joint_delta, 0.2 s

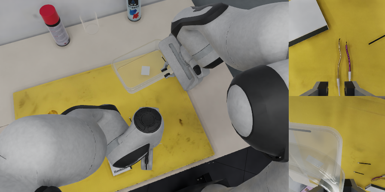R joints -3 14 -7 -135 59 126 64, 483 -239 152, 7 67 -74, -96 -17 -24, 12. L joints -13 19 -32 -147 32 162 -96, 279 -94 79, 1 -2 -100, 92 -39 2, 21. Camera 118 -21 918, 37 -13 -92, -34 -94 0

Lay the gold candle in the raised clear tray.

R500500500500500500500488 L493499488514480468494502
